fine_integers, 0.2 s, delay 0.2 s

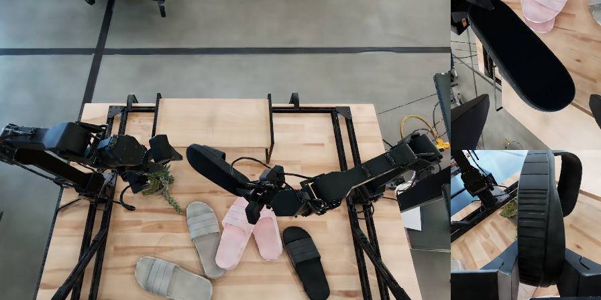R -47 -32 253, 38 82 -44, 78 -54 -33, 19. L -5 163 335, 20 -68 -71, -7 71 -70, 79. Camera -303 15 1047, 43 0 -90, 0 -100 0
-4715,-3167,25323,-20257,-8119,-9928,1926,-511,16334,33480,-2128,27617,-11174,7886

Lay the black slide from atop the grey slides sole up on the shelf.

-1282,2457,27159,-19963,-3774,-10196,0,-514,16322,33486,-2103,27620,-11187,7980
